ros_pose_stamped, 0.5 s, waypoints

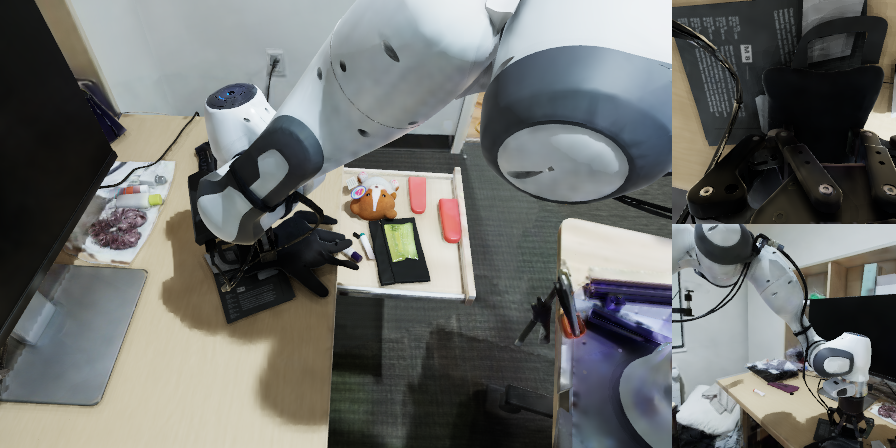R 649 -118 23, 0 0 -100, 57 -82 0, 46. Camera 371 316 723, 19 -59 -78, -95 -31 0
pose: {position: {x: 0.6489, y: -0.1183, z: 0.0231}, orientation: {x: 0.954, y: 0.300, z: -0.003, w: 0.002}}
gripper: {position: 0.0456}

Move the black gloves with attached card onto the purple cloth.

pose: {position: {x: 0.6448, y: -0.1023, z: 0.1661}, orientation: {x: 0.950, y: 0.313, z: -0.004, w: 0.000}}
gripper: {position: 0.0004}
